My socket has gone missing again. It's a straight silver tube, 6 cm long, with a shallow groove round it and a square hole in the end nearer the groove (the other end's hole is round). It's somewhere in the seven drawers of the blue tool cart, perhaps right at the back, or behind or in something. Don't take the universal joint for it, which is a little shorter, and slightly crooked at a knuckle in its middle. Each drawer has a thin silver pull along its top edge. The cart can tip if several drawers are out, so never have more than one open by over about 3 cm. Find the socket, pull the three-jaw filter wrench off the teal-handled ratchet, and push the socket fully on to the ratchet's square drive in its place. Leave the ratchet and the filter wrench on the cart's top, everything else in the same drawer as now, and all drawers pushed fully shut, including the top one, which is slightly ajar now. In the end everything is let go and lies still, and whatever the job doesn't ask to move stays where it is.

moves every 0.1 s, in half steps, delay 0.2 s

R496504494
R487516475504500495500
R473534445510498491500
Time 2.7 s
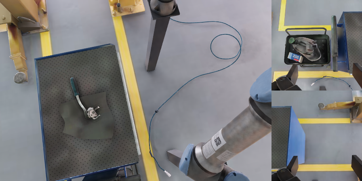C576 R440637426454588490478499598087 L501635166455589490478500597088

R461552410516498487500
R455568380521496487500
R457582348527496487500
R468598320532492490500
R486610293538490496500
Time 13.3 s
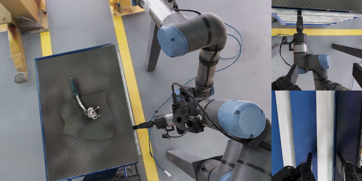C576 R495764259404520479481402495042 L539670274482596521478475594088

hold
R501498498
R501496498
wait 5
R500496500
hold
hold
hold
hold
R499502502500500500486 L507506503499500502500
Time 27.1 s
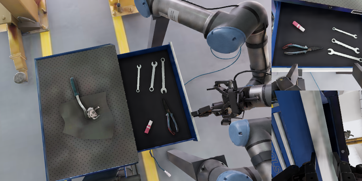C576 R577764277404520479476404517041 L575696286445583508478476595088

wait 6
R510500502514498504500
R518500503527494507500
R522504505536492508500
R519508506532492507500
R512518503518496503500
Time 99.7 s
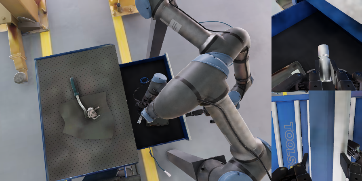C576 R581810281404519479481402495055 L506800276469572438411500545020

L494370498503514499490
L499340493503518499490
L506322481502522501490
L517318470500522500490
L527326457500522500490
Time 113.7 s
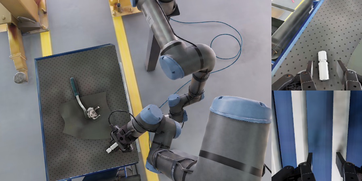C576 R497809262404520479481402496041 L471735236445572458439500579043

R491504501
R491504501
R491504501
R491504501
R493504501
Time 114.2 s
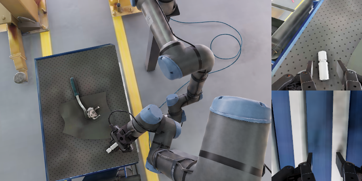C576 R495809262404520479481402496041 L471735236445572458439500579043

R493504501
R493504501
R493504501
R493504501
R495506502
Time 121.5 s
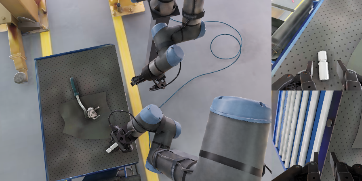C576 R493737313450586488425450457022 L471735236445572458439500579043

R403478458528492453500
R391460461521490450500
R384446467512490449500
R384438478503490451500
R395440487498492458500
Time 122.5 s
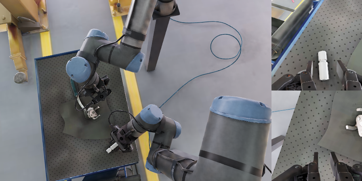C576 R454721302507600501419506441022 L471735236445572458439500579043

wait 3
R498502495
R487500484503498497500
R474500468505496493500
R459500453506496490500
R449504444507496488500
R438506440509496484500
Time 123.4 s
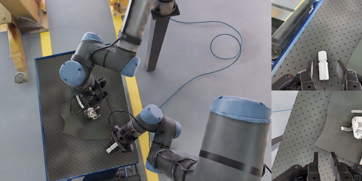C576 R451721298510599503421510440022 L471735236445572458439500579043

R433510442509494482500
R428512444510494480500
R429516451509494482500
R430518460508496480500
R437520474506496481500
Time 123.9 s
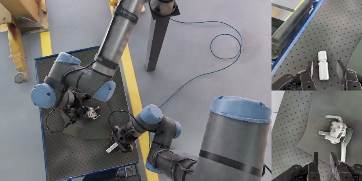C576 R436722285523597511426525438022 L471735236445572458439500579043

R442520483506496481500
R452520491505496483500
R460518497504498486500
R471516501503498488500
R483510504502500494500
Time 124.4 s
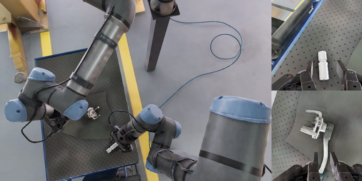C576 R423726280535592516432537437022 L471735236445572458439500579043

R491506501
R499504502
hold
hold
hold
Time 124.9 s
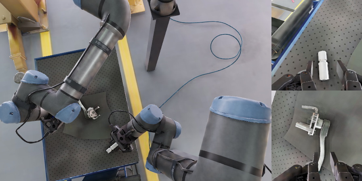C576 R422728281538591517433540437022 L471735236445572458439500579043

hold
L493498512496506500500
L473492543482518501500
L451484592466536503500
L440478640452550506500
L448476673443556507500
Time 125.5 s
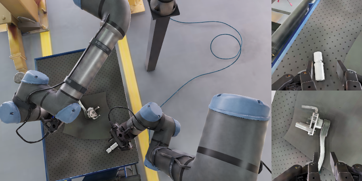C576 R422728281538591517433540438022 L467734242440568457447508585043

L470478689440556510500
L493482683444548509500
L510490654455538510500
L514494603470522505500
L509498547486510503500
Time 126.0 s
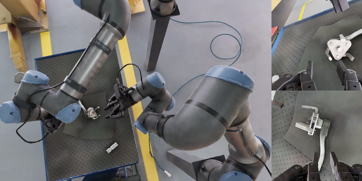C576 R422728281538591517433540438022 L461729281420545461481543588043

L504498512
L500502500
hold
hold
hold
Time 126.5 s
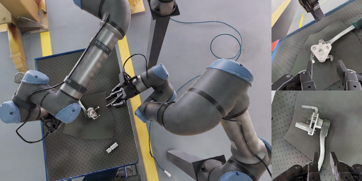C576 R422728281538591517433540438022 L462729287418541461484548586043

hold
R502508501 L491504496500500500528
R506516502 L480508490500500500528
R509524504501498498500 L471512486502500501528
R511522505 L473512487502500501515
R512522503 L475512487
R512526503 L479510489
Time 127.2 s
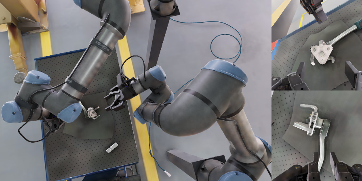C576 R422730281538591517433540437022 L458731285417541462484548586071

R511516500 L480510492
R509514499 L483508493
R508514501 L483508493503498499500
R508514501 L486506492
R508512501 L485506494
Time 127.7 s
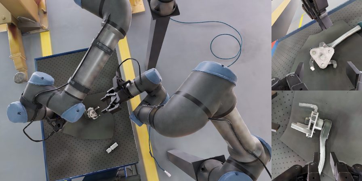C576 R424735282538591517433540437022 L454733283417541462484547586071

R508510501 L487504495
R506508500 L489506495
R506510500 L491504496
R505506498500498500500 L491504496
R507508499 L491502496
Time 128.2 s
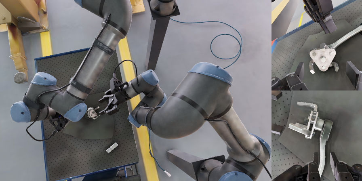C576 R425737282538591517433540437022 L451734282418542461483547587071

R506508500 L493504497
R506508502 L493502497
R504504500 L494502498
R504504500 L494502498
R504504500 L494502498
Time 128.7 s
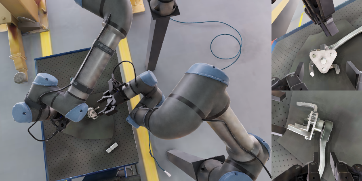C576 R426739283538591518434540437022 L449735281418542461483547587071

R504504500 L494502498
R504504500 L494502498
R504504500 L494502498
R504506500 L494502498
R504504500 L494502498
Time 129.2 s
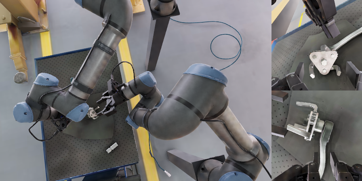C576 R426740283538591518434540437022 L448735280418542461483547587071

R504504500 L496502498
R504504500 L494502498
R504504500 L496502498
R503502499 L496502498
hold
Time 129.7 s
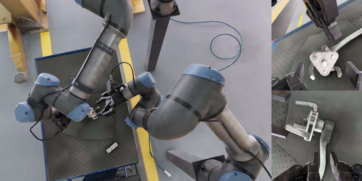C576 R426741283538591518434540437022 L447736280418542461483547587071

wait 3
R504504500 L493502497
R506508500 L487506495
R506512502 L482508492
R506510502 L485508494
R504508502 L485506494
R504506502 L487506495
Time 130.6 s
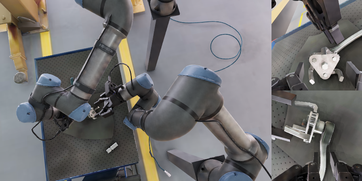C576 R427742283538591518434540437022 L444737279418542461483547587071

R504506502 L487506495
R504506502 L491506496
R504504500 L491504496
R502504501 L493504497
R504506502 L493504497501500503500
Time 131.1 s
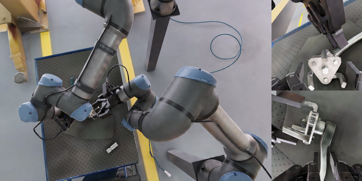C576 R428744283538591518434540437022 L442738278418542461483547587071

R502504501 L494504498
R502504501 L493502497
L494502498
R502504501 L494502498
R504504502 L496504498
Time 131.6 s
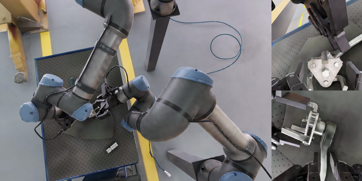C576 R428745283538591518434540437022 L440739277417541462483546587071

R504504502 L494502498
L496502498
R502502501 L494502498
L496502498
R502504501 L494502498
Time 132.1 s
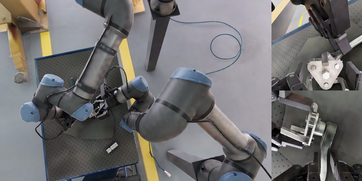C576 R429745284538591518434540437022 L439739277417541462483546587071

L496502498
R502504501 L494502498
L496502498
hold
hold
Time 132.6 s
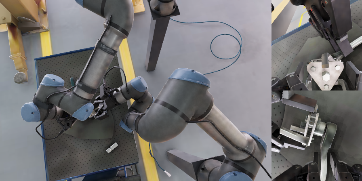C576 R429746284538591518434540437022 L438740276417541462483546587071

hold
hold
R500500500499500502477 L500500500500500500460
R500500500499500502477 L500500500500500500460
R500500500500500500478 L500500500500500500460
R500500500500500500487 L500500500500500500460
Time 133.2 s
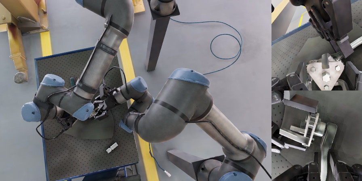C576 R429746284537591517434539437013 L438740276417541462483546587060

R500500500500500500487 L500500500500500500460
R500500500500500500487 L500500500500500500460
hold
hold
hold
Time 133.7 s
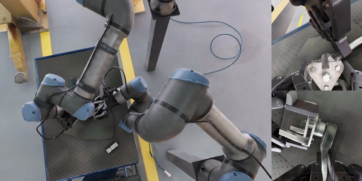C576 R429746284537591518434539437013 L438740276417541462483546587060

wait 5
L504500502
L507498503
L509496504
L511496505
L517488507
L521482511
L525476513
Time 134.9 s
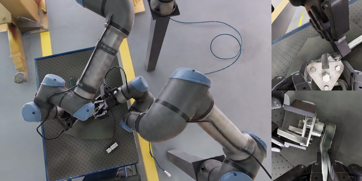C576 R429746284538591518434540437013 L440739277417541462483546587060

L523474512
L524474510
L523476512
L517484507
L507490503
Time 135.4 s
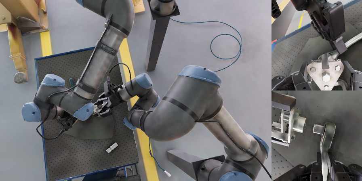C576 R429746284537591518434540436013 L445735279417542462483546587060

L500496500
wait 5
L503496488501500498490
L504496476502500494490
L506498466503500493490
L505500467503500493490
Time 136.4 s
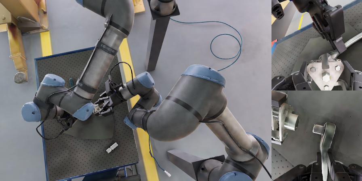C576 R429746284537591518434540436013 L446733278418543462483546587060

L505500467503500493490
L505498467505500493490
L506500466505498493490
L503500471504498495490
L503500471502498494490
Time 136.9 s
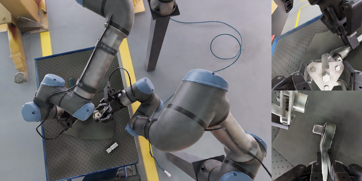C576 R429746284537591518434540437013 L447733270421549463485544589060

L504498469503500493490
L506498466503500493490
L506498466503500493490
L505500467503500493490
L505500467505500493490
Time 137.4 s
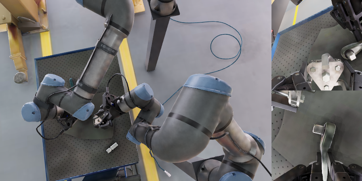C576 R429746284537591518434540437013 L448733264423553464487543590060

L505500467505498493490
L505500472502498494490
L505498472503498493490
L504500469503500493490
L504498465505500493490
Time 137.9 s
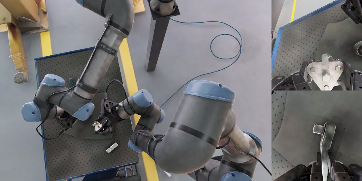C576 R429746284537591518434540437013 L449733257426558464488541590060

L505500467503500493490
L505498467505500493490
L505500467503500493490
L506500466505500493490
L504500474502498494490
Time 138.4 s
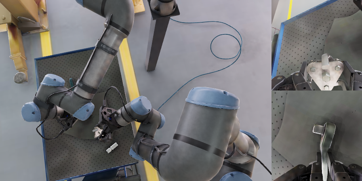C576 R429746284537591518434540437013 L449732249430563466490538592060

L501502472506498492490
L496504472505498489490
L495504465507498488490
L496504468505500489490
L497504466507500488490
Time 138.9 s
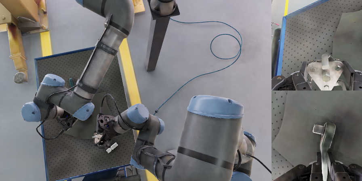C576 R429746284537591518434540437013 L449732243435569468491536593060

L499502480506500492490
L497506481509498482490
L492508482513496473490
L491504481514496478490
L489504485514496478490
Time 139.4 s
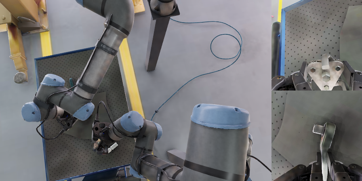C576 R429746284537591518434540437013 L448734237445578472495530595060

L490510483515496474490
L487506484514496476490
L486508486514498476490
L484510487515498474490
L483508484513498475490
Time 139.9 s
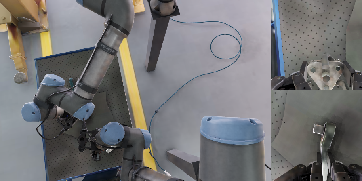C576 R429746284537591518434540437013 L446735234460589479497521598060

L486508488514496478490
L486508488512496477490
L484510487514496476490
L487512490512498477490
L489512491513498479490
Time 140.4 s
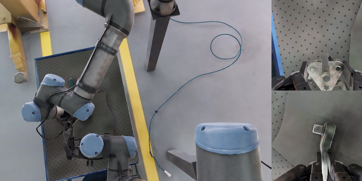C576 R429746284537591518434540437013 L442737230480597489497511599060

L487510490511498479490
L491510490509498482490
L492510494507498488490
L495514496505498493490
L494514498
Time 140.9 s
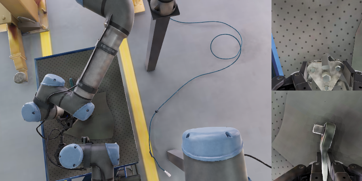C576 R429746284537591518434540437013 L439739228494600497497503600060

L496514498
L496512498502500496490
L496512498
L496510498
L498510499501500498490
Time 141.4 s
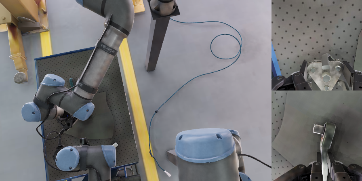C576 R429746284537591518434540437013 L438741228497600498496502600060

L496508498
L498510499502500496490
L498508499
L498508499
L498508499
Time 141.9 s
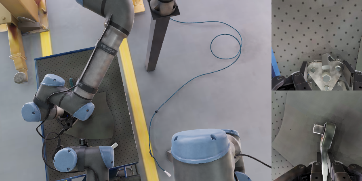C576 R429746284537591518434540437013 L438742227498600498496502600060

L498508499503500499490
L498508499
L498506499
L498508499501500498490
L498508499
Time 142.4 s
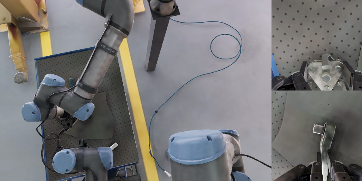C576 R429746284537591518434540437013 L437744227499600499496500600060

L498508499
L500506500501500498490
L500504500
L500504500
hold
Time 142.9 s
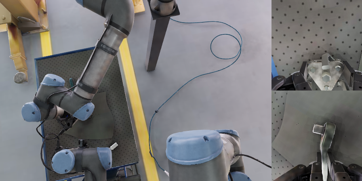C576 R429746284537591518434540437013 L437744227500600500496500600060

hold
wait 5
L500502500500500500521
L500504500500500500521
L500502500500500500521
L500502500500500500515
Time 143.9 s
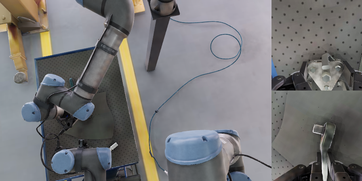C576 R429746284537591518434540437013 L437745227500600500496500600065

L500488500
L500476500
L500466500
L500464500
L500464500
